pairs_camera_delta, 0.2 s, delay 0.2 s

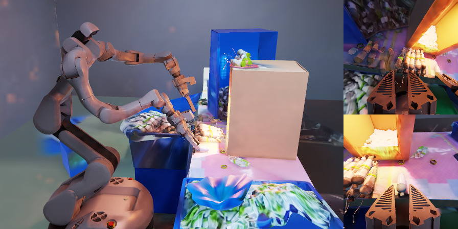R 147 177 1876, 62 76 21, -10 34 -93, 50. L 143 -35 2140, 44 89 10, 3 9 -99, 46. Camera 850, 0 -94 -34

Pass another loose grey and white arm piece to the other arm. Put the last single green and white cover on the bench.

R: position x=-5 y=-31 z=-41 rotation rx=+0.0 ry=+0.1 rz=+0.1 grip=+2 | L: position x=+1 y=+6 z=+26 rotation rx=+4.6 ry=-0.9 rz=+0.1 grip=+2
